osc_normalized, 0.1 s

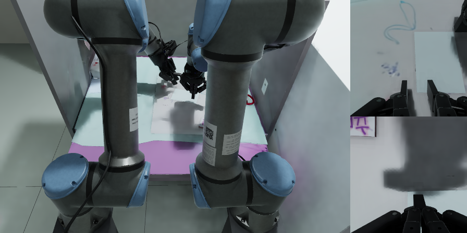R 493 -104 49, 0 0 -100, 27 96 0, 0. L 596 -26 55, -15 -54 -83, -96 27 0, 28. Camera -336 -2 755, 70 -2 -71, -2 -100 1

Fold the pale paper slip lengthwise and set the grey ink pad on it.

[-0.005, 0.004, -0.031, 0.000, -0.003, 0.003, 1.00, -0.006, 0.000, -0.036, 0.000, 0.000, 0.000, 0.36]
